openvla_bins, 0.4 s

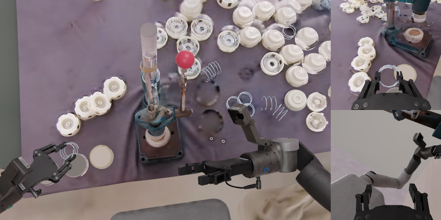R 56 133 758, -88 10 -46, -46 -8 88, 71. L -240 103 902, 69 -51 52, 65 76 -11, 31. Camera 1011, 0 -25 -97

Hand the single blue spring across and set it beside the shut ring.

128 128 128 128 128 128 255 67 120 168 84 97 125 44
